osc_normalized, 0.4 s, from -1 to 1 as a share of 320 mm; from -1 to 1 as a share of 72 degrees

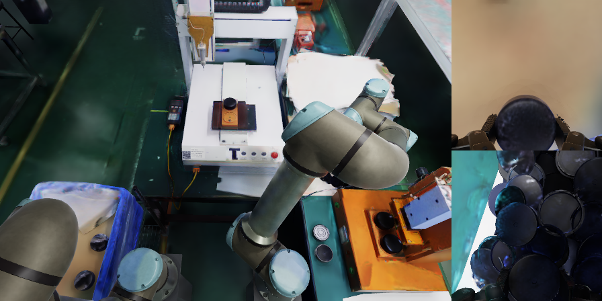R 552 -576 93, 3 -16 -99, -20 97 -17, 54. L 5 645 45, 0 0 -100, -94 34 0, 62. Camera -107 -27 993, 54 0 -84, 2 -100 1

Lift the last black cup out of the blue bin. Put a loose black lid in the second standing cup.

[0.001, -0.001, 0.033, 0.000, 0.000, 0.000, 0.71, 0.000, 0.000, 0.025, 0.000, 0.000, 0.000, 0.50]
